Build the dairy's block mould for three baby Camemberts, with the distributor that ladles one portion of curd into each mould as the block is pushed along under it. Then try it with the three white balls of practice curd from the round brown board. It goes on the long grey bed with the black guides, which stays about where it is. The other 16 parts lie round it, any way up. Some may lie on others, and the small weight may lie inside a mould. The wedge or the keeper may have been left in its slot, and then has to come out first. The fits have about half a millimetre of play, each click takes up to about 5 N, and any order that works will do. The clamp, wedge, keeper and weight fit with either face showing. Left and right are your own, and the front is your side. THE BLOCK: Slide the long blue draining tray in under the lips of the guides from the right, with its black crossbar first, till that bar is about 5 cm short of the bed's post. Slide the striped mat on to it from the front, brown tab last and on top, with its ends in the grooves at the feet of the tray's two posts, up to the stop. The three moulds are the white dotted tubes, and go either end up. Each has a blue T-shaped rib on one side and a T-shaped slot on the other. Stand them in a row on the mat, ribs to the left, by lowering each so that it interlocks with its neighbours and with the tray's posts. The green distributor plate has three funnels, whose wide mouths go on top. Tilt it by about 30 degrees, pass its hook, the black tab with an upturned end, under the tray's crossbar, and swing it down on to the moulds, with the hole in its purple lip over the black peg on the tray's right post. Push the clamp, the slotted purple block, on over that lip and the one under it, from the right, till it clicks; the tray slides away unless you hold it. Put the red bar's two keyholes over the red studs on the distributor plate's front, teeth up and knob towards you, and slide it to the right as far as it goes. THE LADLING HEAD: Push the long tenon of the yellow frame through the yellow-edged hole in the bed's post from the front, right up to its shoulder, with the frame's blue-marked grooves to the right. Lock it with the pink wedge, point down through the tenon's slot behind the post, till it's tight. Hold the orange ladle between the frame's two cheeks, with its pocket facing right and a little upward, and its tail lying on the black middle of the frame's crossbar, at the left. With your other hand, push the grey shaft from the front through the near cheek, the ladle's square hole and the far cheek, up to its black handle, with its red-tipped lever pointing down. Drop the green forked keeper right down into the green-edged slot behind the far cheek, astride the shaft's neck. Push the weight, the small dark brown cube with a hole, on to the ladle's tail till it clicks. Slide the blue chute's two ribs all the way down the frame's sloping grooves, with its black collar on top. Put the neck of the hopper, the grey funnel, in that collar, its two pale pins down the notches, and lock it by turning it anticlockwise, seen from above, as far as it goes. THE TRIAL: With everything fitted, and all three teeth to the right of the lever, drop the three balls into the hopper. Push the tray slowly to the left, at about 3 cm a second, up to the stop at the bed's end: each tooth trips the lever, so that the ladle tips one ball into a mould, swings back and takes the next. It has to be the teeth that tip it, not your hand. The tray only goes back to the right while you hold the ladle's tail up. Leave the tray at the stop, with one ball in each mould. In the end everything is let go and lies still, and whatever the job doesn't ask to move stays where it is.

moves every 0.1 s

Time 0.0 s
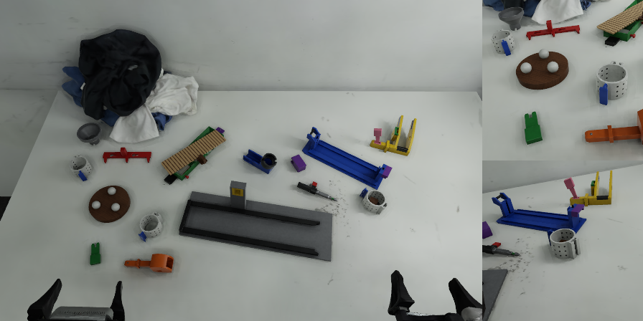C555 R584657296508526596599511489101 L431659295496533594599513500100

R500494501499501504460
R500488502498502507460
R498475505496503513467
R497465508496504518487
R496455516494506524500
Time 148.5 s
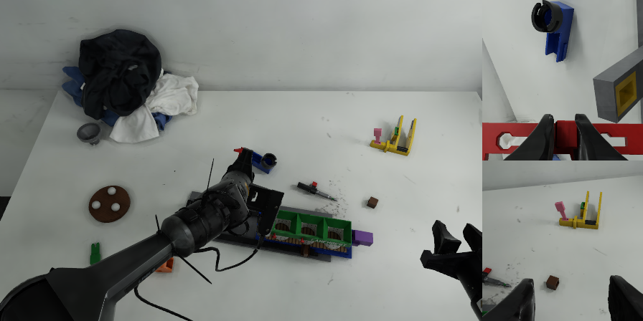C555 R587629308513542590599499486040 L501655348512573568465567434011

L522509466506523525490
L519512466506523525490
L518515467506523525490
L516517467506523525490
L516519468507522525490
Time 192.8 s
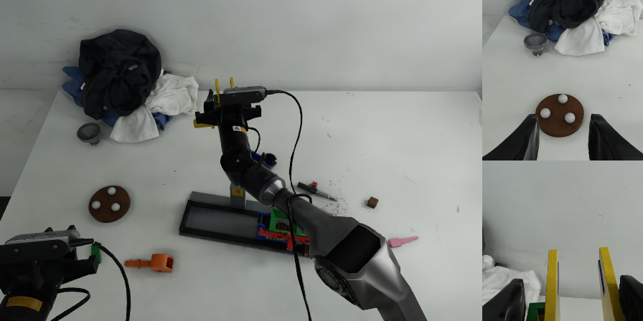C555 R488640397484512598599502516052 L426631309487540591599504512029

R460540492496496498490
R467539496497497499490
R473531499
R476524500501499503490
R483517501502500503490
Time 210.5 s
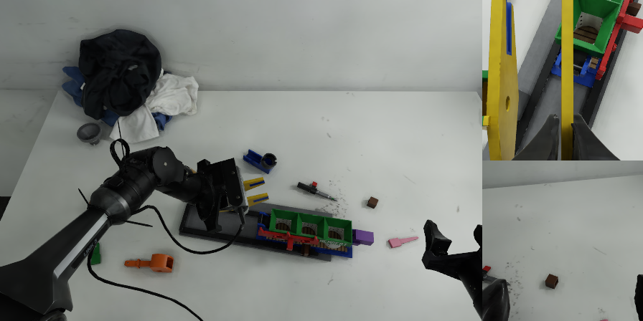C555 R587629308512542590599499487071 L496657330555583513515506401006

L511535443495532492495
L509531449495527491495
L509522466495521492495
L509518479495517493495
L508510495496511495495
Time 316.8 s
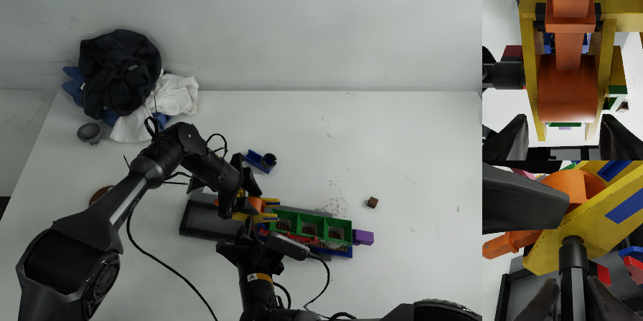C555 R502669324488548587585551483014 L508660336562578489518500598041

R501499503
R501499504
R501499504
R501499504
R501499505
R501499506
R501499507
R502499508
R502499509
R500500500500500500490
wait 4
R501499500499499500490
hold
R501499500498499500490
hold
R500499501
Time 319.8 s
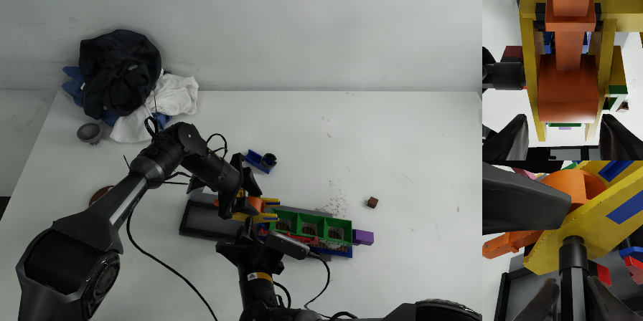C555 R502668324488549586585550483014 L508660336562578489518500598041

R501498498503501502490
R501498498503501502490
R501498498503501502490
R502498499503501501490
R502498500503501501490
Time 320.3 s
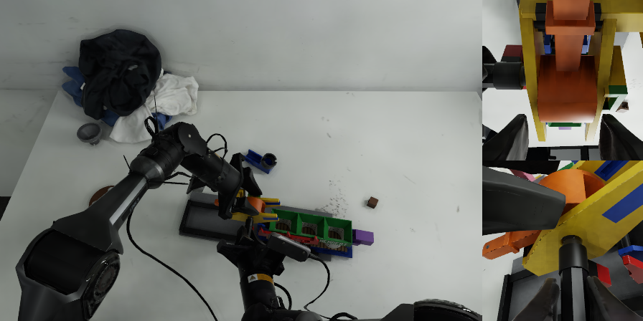C555 R503669324487547587584552484014 L508660336562578489518500598041

R501498502
R501498503
R501498503
R501498504
R501498504
R501498505
R501498505
R501498506
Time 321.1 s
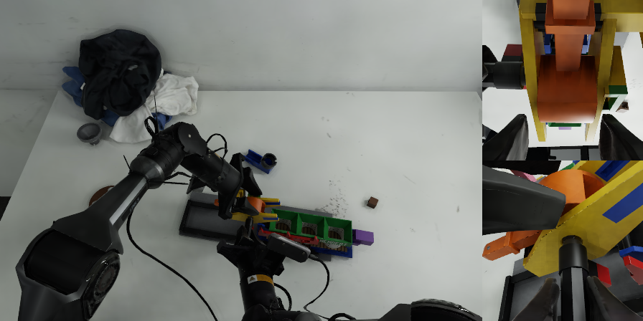C555 R503669324487546588583553484014 L508660336562578489518500598041

R501498507
R502498507
R502498508
R501498508
R501498507
R502498507
R501498507
R502498507
R500500500
hold
R500499500
hold
R500499500500500499490
R500499499499500499490
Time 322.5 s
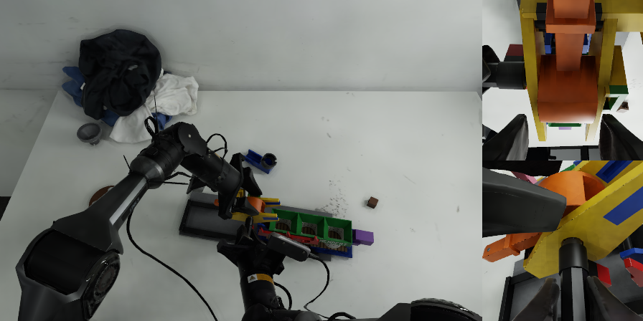C555 R503669324487546588583553485014 L508660336562578489518500598041

hold
R500499499498500498490
hold
R500499499498500498490
hold
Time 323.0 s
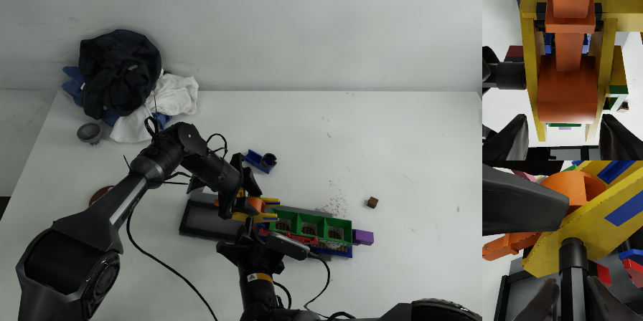C555 R503669324488547587585550484014 L508660336562578489518500598041

R500499499498500499490
R500499500
R500499501498499499490
R500500500500500500490
hold
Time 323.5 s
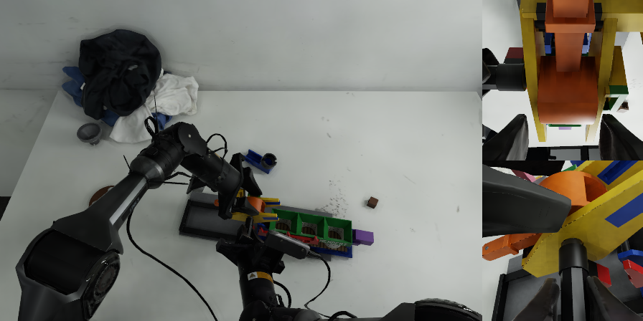C555 R503668324489548587586549484014 L508660336562578489518500598041

hold
hold
R500500499
R499500498
R499500499
R500501502
R501500503
R500500503
R500500504
R500500505
R500500506
R501500507
R501500507
R501500506
R500500500
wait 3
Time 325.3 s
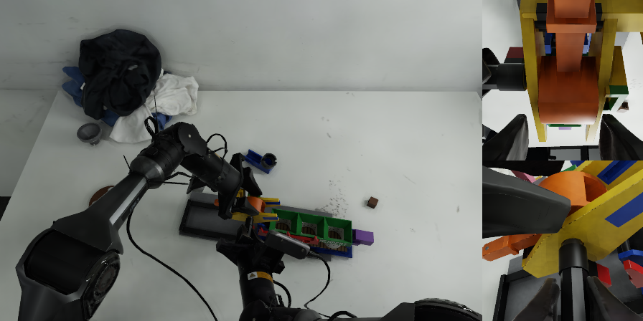C555 R503668324489548587585550483014 L508660336562578489518500598041

R500500501500500500514
R500500501500500500509
R500500501500500500506
hold
hold
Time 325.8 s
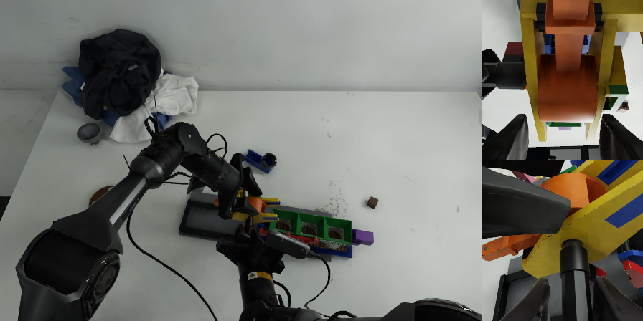C555 R503668324489548587585550483023 L508660336562578489518500598041

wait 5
R499500500500500500483
R499500500500500500483
R500500499500500500491
R500500500500500500491
R500500500500500500491
hold
hold
hold
hold
R500500502
R501500505
R502499506
R503498506501501499490
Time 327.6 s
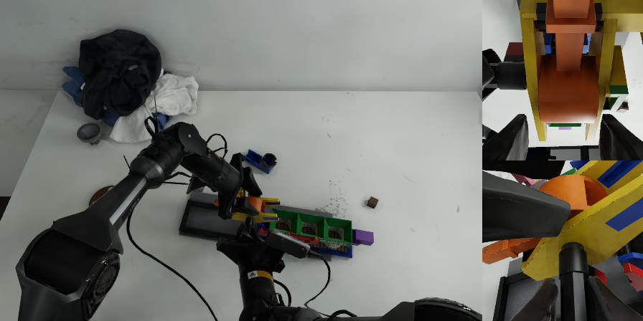C555 R503668325489548587585550483016 L508660336562578489518500598041

R504498506
R504498507
R505497507502502499490
R505497508
R506497508
R506496508502502499490
R506496508502502499490
R506497508502502499490
R504498506501501499490
R502499504
R502499504500501500490
R501500503
R500501502500500500490
R500501502
R500501503
R500501503
R500501502
R500501502
R500501503
R500501503
R500500502
R500500501
R500499500
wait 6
R500500500502500500490
R500500500503500499490
R500500500502501500490
R500500500501502500490
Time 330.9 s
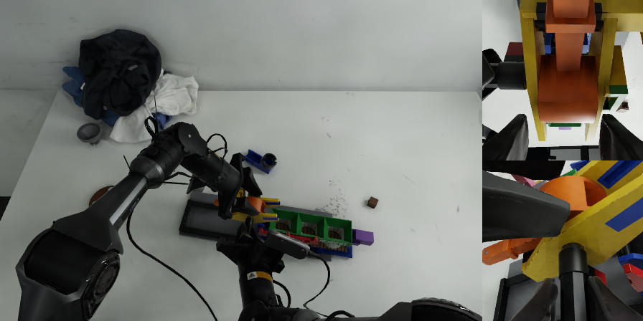C555 R503668325490547588585550483016 L508660336562578489518500598041

hold
R500500500498502500490
hold
R500500499496500501490
R500500499497499501490
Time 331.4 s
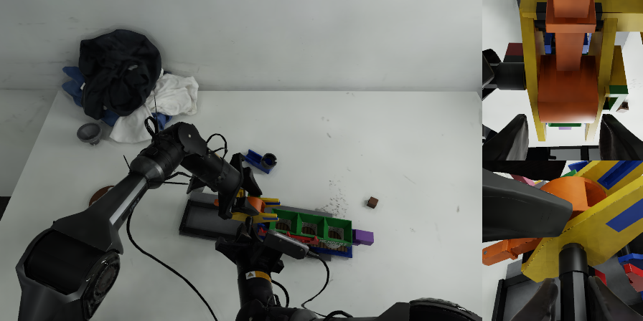C555 R503668325491548587586549482016 L508660336562578489518500598041

R500500499497498502490
R500500499497497502490
R500501499498496501490
R500501499499496501490
R500501499501496500490
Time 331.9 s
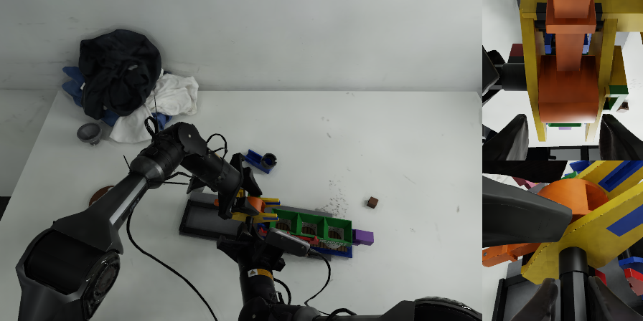C555 R503668326489548587586549484016 L508660336562578489518500598041

R500501498501497501490
R500501499502499501490
R499500499503500500490
R499500499504501499490
R500500499502502498490
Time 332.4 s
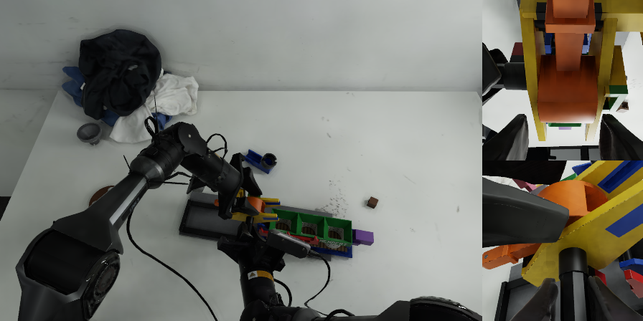C555 R503668326489545589585550485016 L508660336562578489518500598041

R500500499500504499490
R499500500498504500490
R500500500496503500490
R500500499494501501490
R500500499493500502490
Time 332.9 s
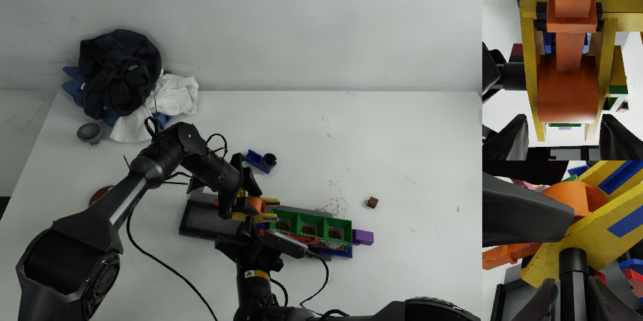C555 R503668326493547588586547482016 L508660336562578489518500598041

R500500499493498503490
R500501499494496504490
R500501499496495504490
R500501499498494503490
R500501499501495502490
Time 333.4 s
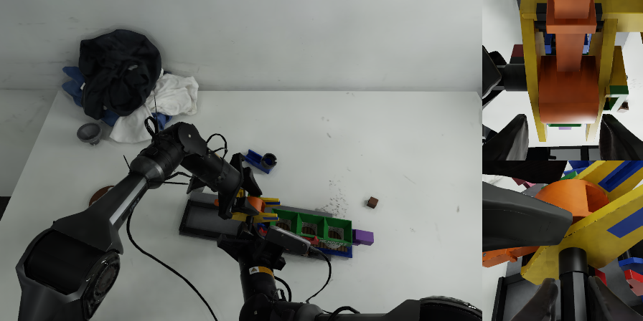C555 R503668326489550586586549483016 L508660336562578489518500598041

R499501498503495501490
R499501498504497500490
R499501498505499499490
R499500499502501498490
R499500499499502498490
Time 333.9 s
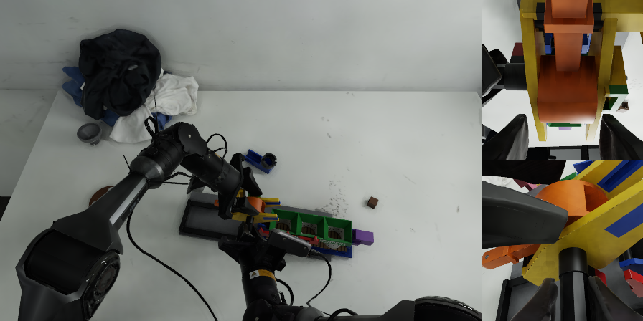C555 R503668326488547588585551485016 L508660336562578489518500598041

R499500499498501498490
hold
hold
hold
hold
